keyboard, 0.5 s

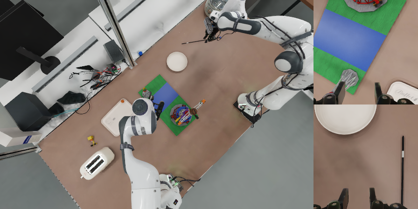R 413 990 695, -20 98 -9, -25 4 97, 32. L -53 885 118, 8 98 16, -33 18 -93, 42. Camera 1181, 0 99 14, 100 0 0

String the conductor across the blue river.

R> d8 f27 w79 i3 e4 l7 L> a99 f80 w14 i5 e13 j14
